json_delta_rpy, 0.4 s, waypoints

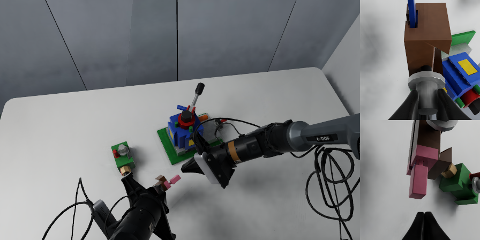R 262 -3 100, 7 81 -58, 55 45 70, 0. L 196 74 132, 64 -29 -71, 74 47 48, 17. Camera 10 48 710, 55 -8 -83, -14 -99 0

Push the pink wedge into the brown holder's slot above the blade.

{"right": {"position": {"x": -7.0, "y": 1.5, "z": -4.9}, "rotation": {"roll": 0.3, "pitch": 2.6, "yaw": 2.1}}, "left": {"position": {"x": -0.1, "y": -0.1, "z": 0.0}, "grip": 0.00}}
